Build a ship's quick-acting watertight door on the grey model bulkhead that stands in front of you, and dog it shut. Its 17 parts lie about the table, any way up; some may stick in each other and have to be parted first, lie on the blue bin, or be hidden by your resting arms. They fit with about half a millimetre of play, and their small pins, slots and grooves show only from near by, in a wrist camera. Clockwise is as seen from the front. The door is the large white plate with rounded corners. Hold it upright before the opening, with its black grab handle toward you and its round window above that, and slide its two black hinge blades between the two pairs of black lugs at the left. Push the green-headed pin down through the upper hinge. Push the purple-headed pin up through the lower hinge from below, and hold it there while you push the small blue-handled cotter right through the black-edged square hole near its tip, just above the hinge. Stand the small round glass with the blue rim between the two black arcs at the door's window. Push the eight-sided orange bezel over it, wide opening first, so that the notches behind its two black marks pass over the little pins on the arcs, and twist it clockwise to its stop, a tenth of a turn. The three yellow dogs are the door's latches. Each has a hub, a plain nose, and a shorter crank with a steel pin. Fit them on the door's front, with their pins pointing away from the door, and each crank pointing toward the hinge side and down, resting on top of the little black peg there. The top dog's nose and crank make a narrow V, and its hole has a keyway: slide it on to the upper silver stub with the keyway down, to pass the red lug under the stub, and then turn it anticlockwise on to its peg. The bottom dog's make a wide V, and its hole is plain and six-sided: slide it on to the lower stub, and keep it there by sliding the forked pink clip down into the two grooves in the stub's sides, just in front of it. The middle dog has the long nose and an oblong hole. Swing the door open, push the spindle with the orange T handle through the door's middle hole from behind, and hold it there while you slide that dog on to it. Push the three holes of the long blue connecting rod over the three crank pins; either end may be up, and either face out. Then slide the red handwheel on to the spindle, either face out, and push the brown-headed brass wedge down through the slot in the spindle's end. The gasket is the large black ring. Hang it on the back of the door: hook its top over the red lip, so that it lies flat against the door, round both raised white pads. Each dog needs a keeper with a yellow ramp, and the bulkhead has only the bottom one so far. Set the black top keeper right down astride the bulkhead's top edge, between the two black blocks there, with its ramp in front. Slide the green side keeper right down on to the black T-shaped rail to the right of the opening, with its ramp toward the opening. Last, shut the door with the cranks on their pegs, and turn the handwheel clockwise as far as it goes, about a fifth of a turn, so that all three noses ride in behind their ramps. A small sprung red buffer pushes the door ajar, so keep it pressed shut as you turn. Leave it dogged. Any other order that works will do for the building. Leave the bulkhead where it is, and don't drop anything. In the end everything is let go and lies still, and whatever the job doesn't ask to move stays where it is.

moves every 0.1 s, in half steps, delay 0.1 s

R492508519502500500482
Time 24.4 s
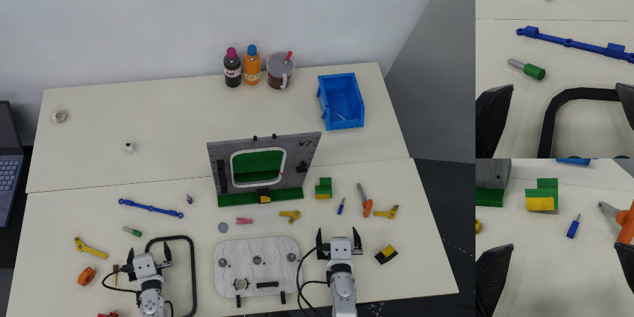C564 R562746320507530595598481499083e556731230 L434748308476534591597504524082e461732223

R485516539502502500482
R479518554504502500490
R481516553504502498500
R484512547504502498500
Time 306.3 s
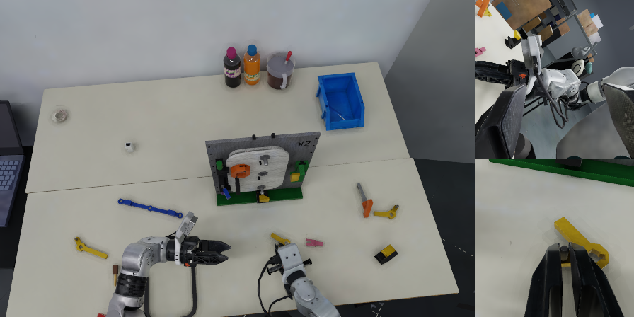C564 R521750309467550580592499538007e562730236 L492712296600497494495416446061e438707258

R498502498
hold
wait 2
R500506500
R500512500
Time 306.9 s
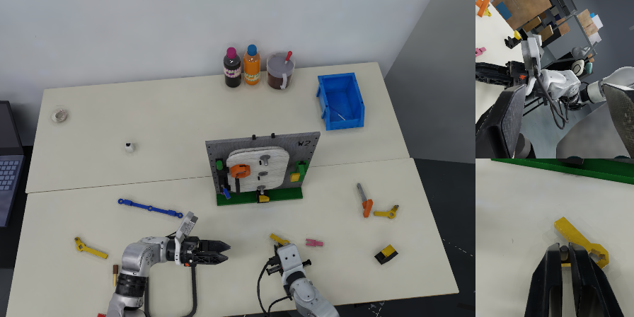C564 R521751309467550580592500538007e562730236 L492712296600497494495416446061e438707258

R500510500
R500510500
R500512500
R500510500
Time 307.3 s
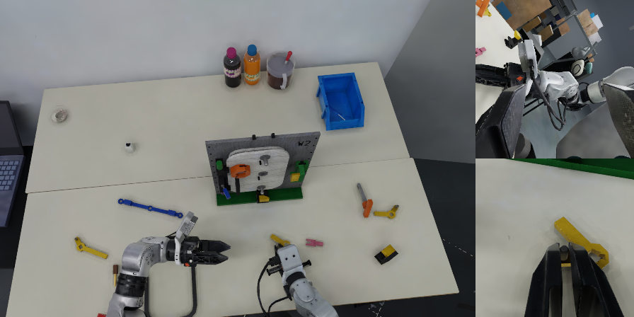C564 R522753309468550580593500537007e562730235 L492712296600497494495416446061e438707258

R500506500
hold
hold
hold
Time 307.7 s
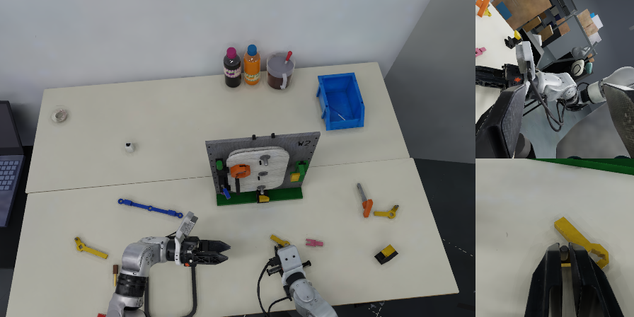C564 R522754309468550580593500537007e562730235 L492712296600497494495416446061e438707258

hold
R500500500500500500520
R500500500500500500520
R500500500500500500514
hold
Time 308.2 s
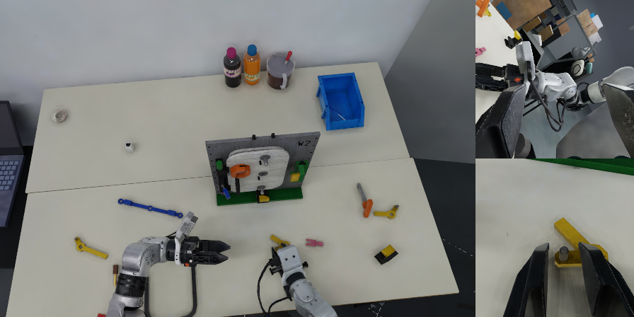C564 R522754309467550580593500538024e562730235 L492712296600497494495416446061e438707258

R505494488
R510488481
R510482477
R505484488
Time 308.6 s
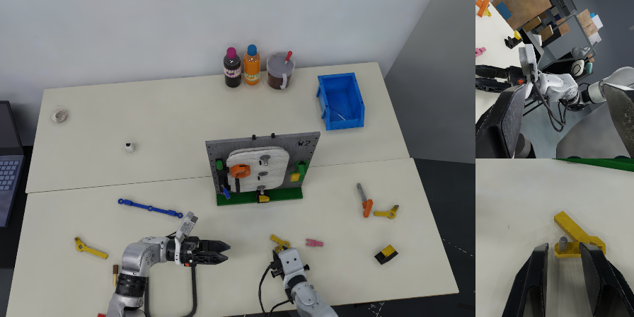C564 R523753307468550580592499538024e563729233 L492712296600497494495416446061e438707258

R503486488
R503488488
R505488486
R505488486
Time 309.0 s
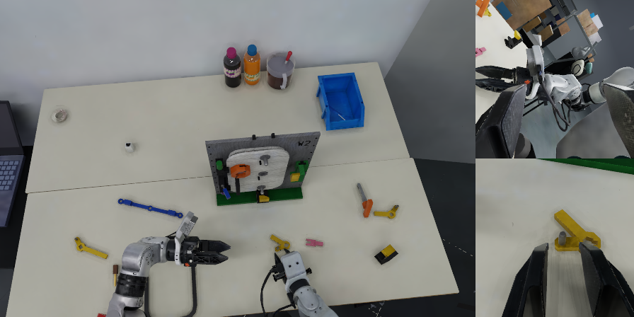C564 R523751304467550580592499538024e564728231 L492712296600497494495416446061e438707258

R507488487
R505488488
R503492494
R500496496
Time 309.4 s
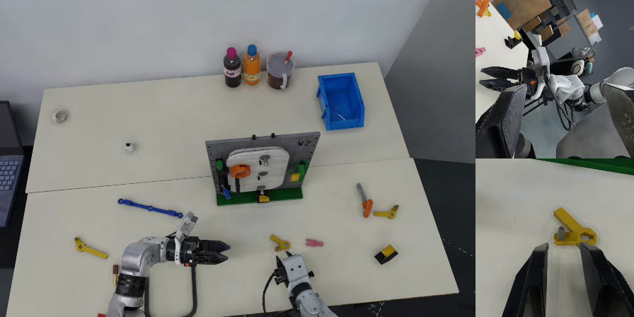C564 R524750302467550580592499538024e565728229 L492712296600497494495416446061e438707258

hold
hold
hold
hold
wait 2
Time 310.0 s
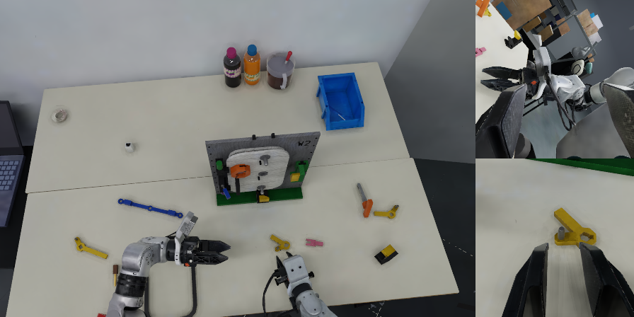C564 R524749302467549581593499538024e565728229 L492712296600497494495416446061e438707258

hold
R504506496495490492516
R507510493489478485516
R504506498486468481509
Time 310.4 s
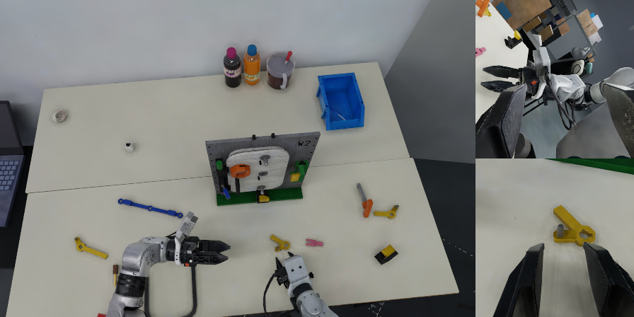C564 R525750302467552579591497541035e567727230 L492712296600497494495416446061e438707258

R502500504488464481500
R503496508488464481500
R507498507488464481500
R507498509486466481500
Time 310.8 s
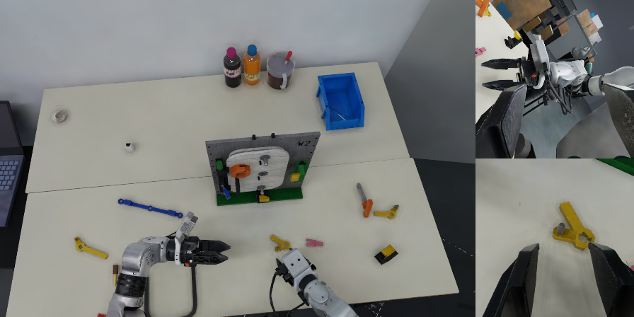C564 R525749302457561566579490560040e573723240 L492712296600497494495416446061e438707258

R509500509486466479500
R509500511488466479500
R511502509488466479500
R509500511486468481500
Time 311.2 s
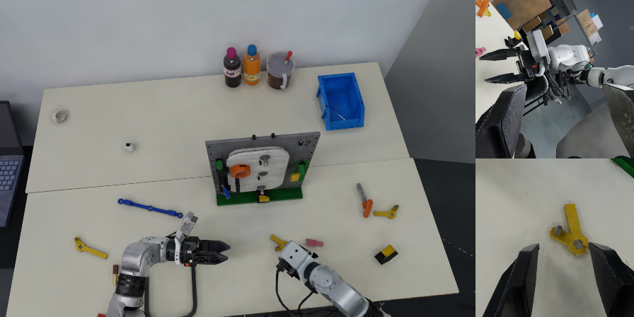C564 R526748304452571552561485577040e578716251 L492712296600497494495416446061e438707258

R511498513488468481500
R513498513488468481500
R515496517490468479500
R512494519492466479500
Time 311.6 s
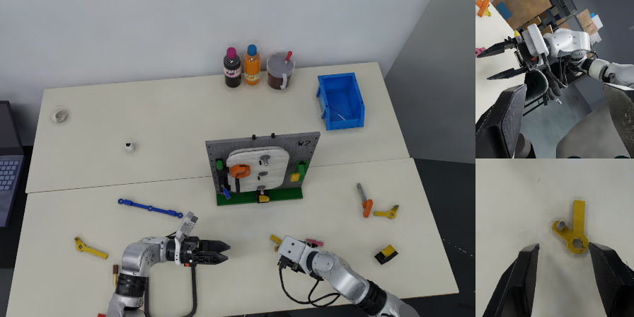C564 R527748304451580534541486590040e580708260 L492712296600497494495416446061e438707258

R512494519492466479500
R516496520492468477500
R514492521492468479500
R518492522492468477500
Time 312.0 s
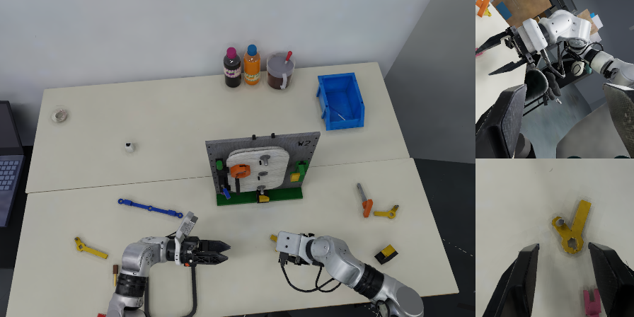C564 R528747306456589516514490598040e579699268 L492712296600497494495416446061e438707258

R518490524492468477500
R518490526494468477500
R516490525494468479500
R514488525494466479500
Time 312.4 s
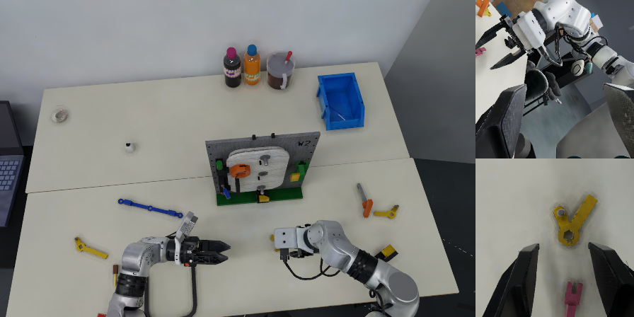C564 R530746307466594500491496600040e575695274 L492712296600497494495416446061e438707258

R514484525494466479500
R510486523499480488500
R506488521503494494500
R504486518
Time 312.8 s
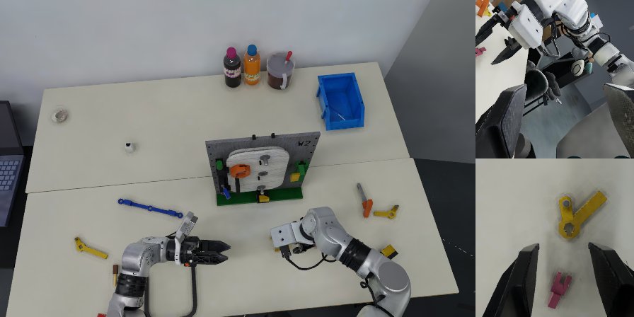C564 R532746308475596491476503597040e572693278 L492712296600497494495416446061e438707258

R502486520506502501500
R500484522508502503500
R500482522508504503500
R498484518506504501500
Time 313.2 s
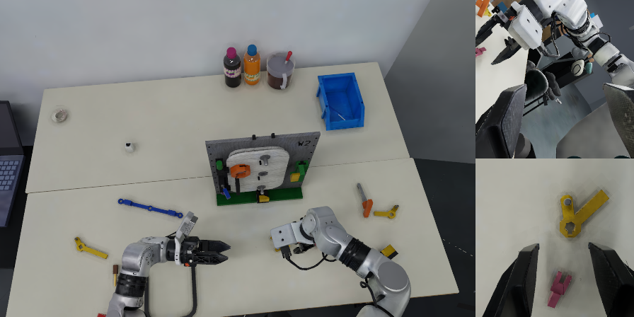C564 R532746308475596491475502597040e572693278 L492712296600497494495416446061e438707258

R499490512
R501496506
hold
hold
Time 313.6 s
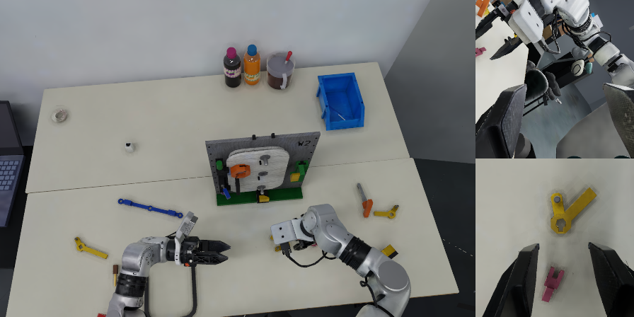C564 R532744310475597494476500597040e571693278 L492712296600497494495416446061e438707258

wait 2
R494520499
R490534497502500500500
R494536497
R496534498
R498530500502502498500
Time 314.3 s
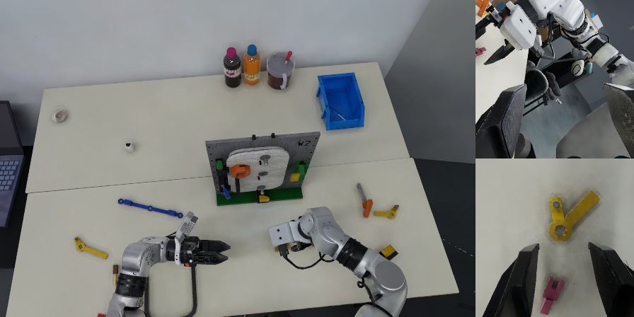C564 R531749310475597494477500597040e571695278 L492712296600497494495416446061e438707258

R498530498
R498524498
R498522498
R500518498502502498500
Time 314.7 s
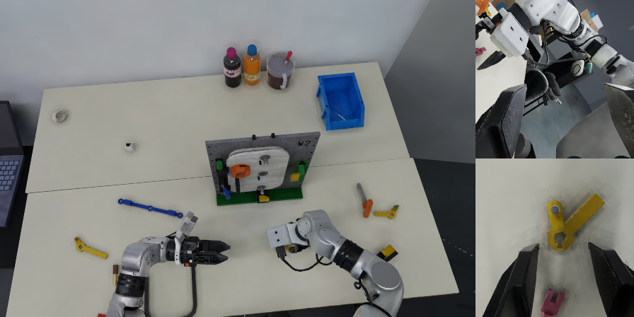C564 R530753310475597496477499597040e570697278 L492712296600497494495416446061e438707258

R500520498
R498520496
R498516496
R502512498
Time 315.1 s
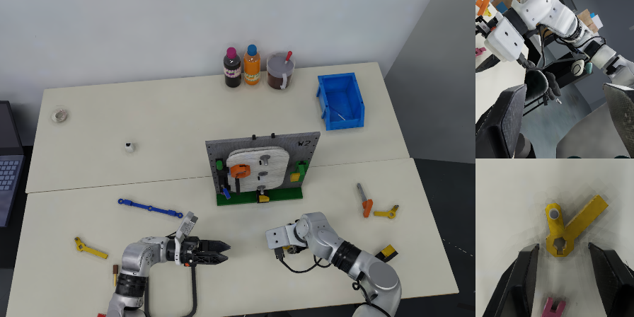C564 R529755310475597497478498598040e569698278 L492712296600497494495416446061e438707258

R502508498
R500506496
R500506496
R501506494
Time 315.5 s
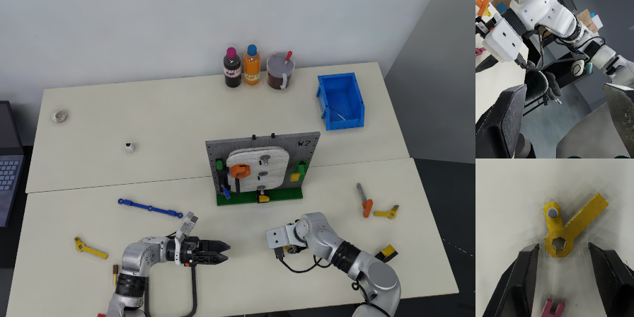C564 R529756310475597497479497598040e569698278 L492712296600497494495416446061e438707258

R500504496
hold
hold
R500500498500498500470
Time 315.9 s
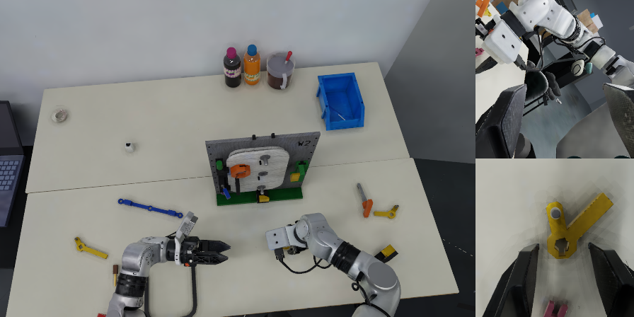C564 R529756310476597497478498598040e569699278 L492712296600497494495416446061e438707258

R500500498500498500470
R500500500500500500483
R500500500500500500489
R502498500500500500489
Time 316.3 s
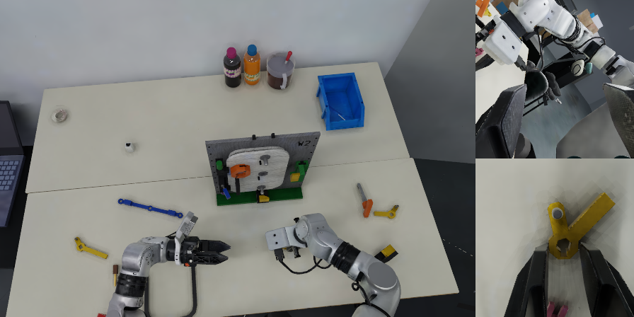C564 R529756310476597497478498597023e569698278 L492712296600497494495416446061e438707258

R502498500500500500489
R500498500
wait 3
R500480500
R500462500
R496448504503504506490
R490446505505508512490
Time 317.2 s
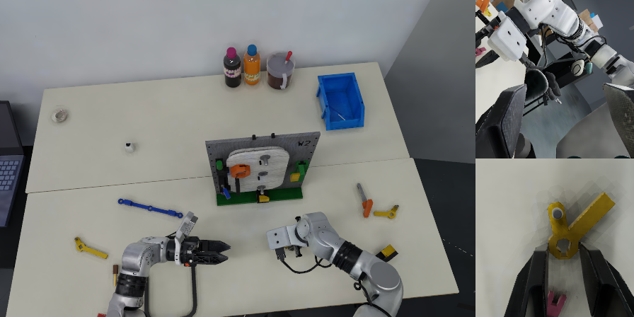C564 R530753310476597498478497597023e570697278 L492712296600497494495416446061e438707258

R485448513512516521490
R480452518516524527490
R480452520519528532490
R480452520519528532490
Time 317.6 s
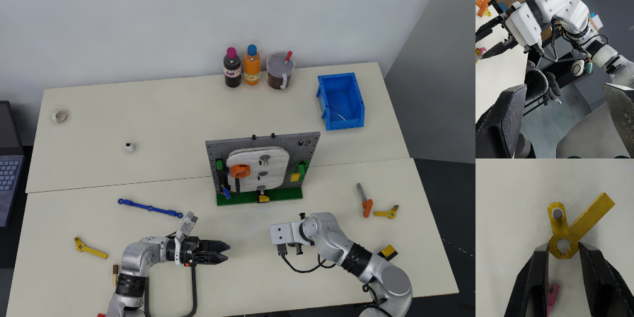C564 R528745312465594507489489599023e574695275 L492712296600497494495416446061e438707258

R480448522521526532490
R480448524523528532490
R484448525523528532490
R484446525521528532490
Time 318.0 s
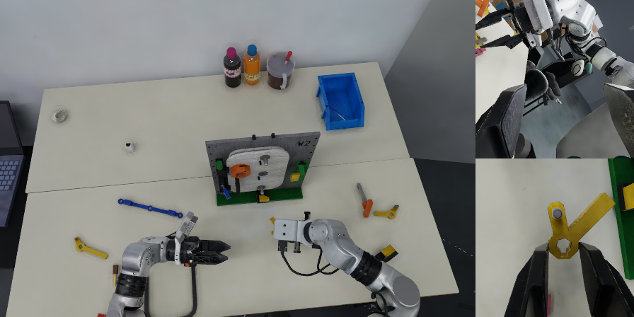C564 R525737316450582527512475596023e577697271 L492712296600497494495416446061e438707258

R486446525521528532490
R486446525521528532490
R484448523521528532490
R484446523523528532490
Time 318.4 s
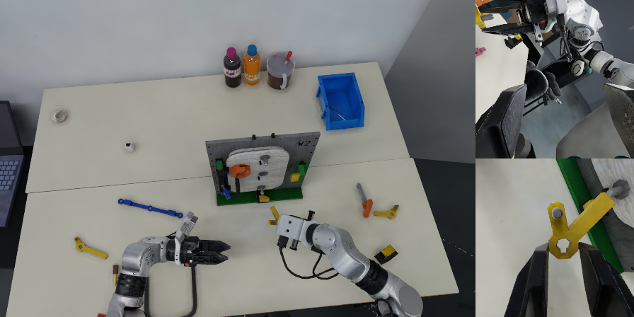C564 R523730319444570543530469590023e579701268 L492712296600497494495416446061e438707258

R486446523523528532490
R488448521523528530490
R490448521521528530490
R492450521521528530490
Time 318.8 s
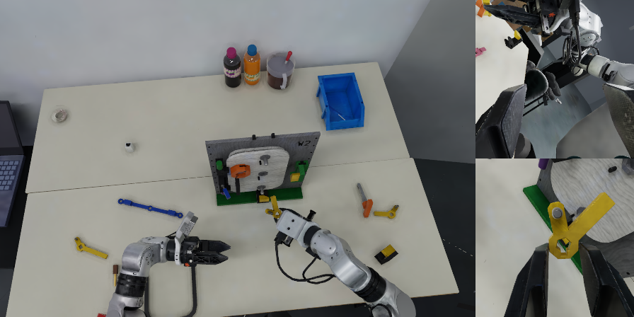C564 R520721323441550563553465577023e576708265 L492712296600497494495416446061e438707258

R492452521521528532490
R492452519521528530490
R490452519521528530490
R492452519519528530490
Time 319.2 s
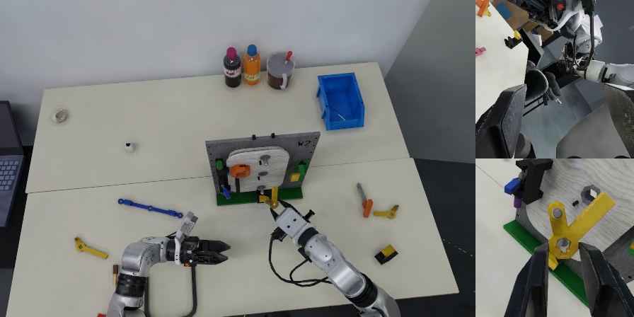C564 R517714327444533576569468565023e572715264 L492712296600497494495416446061e438707258

R492456517519528530490
R494456518521528530490
R492454517521528530490
R489454515522528528490
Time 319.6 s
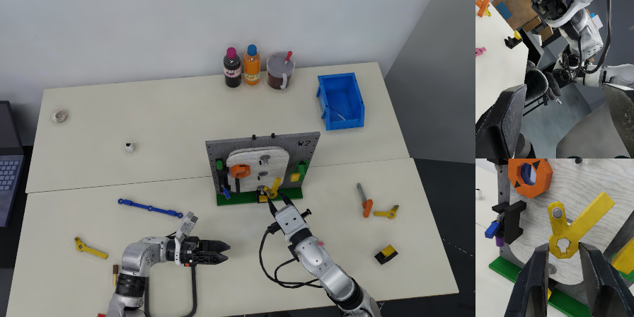C564 R516705331456511589586477545023e563721264 L492712296600497494495416446061e438707258

R487456515520528528490
R489456515522526528490e455514504
R487456515522526528490e455510504
R483456515521524530490
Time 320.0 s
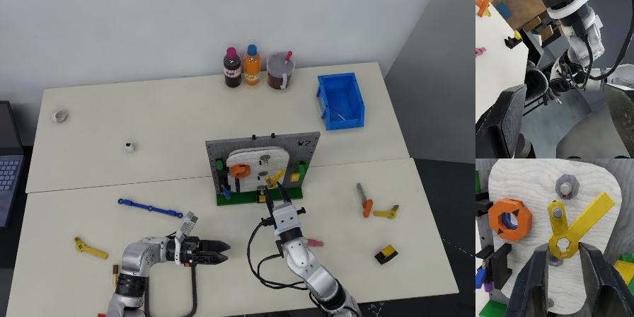C564 R515698334470495595595486529023e555724264 L492712296600497494495416446061e438707258

R483456515521526530490
R483458513521526530490
R484472505515516517490
R486486499507504507490
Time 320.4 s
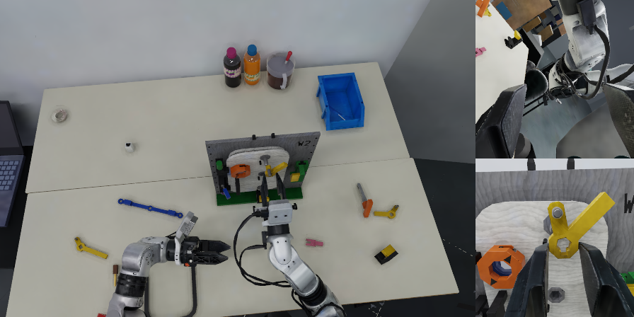C564 R514691338489480597599502512023e546725266 L492712296600497494495416446061e438707258

R488494495
R487494493
R486496495
R486496495
R486496495
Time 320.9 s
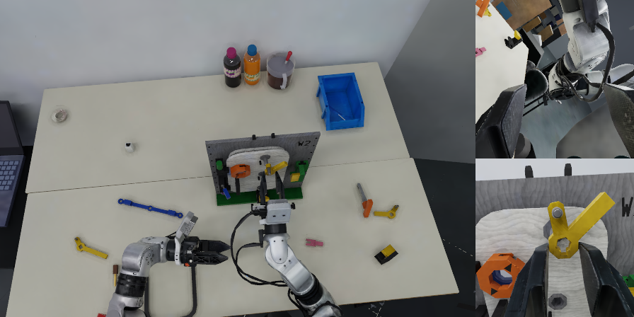C564 R513690338491479597599503510023e545725266 L492712296600497494495416446061e438707258

R492498495
R496498498
hold
hold
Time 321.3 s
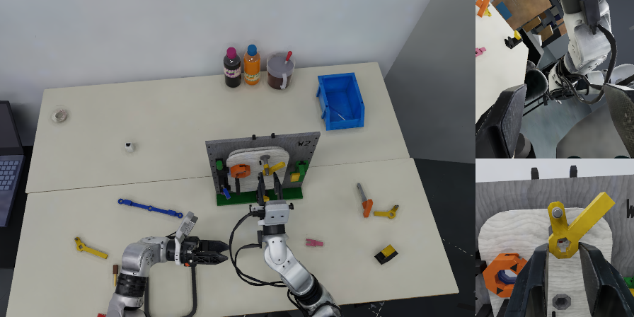C564 R512690337490478597599502511023e545725266 L492712296600497494495416446061e438707258

hold
R500498504
R499498510
R499500516500500502490
R501504514
R501504508
R504502504
